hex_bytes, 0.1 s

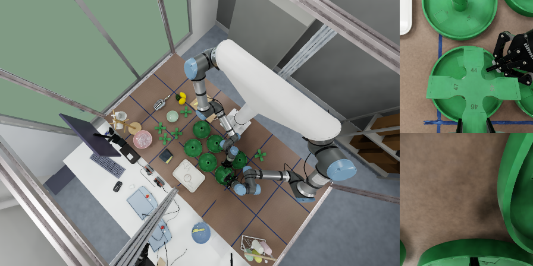R 278 1483 -127, -15 79 -60, 97 1 -23, 0. L 297 1337 -227, -1 100 6, 67 -4 74, 33. Camera 1503, 0 98 17, 100 0 0

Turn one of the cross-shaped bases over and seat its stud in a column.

8097FE805800800800FFE7FC7F8813800800800FFD
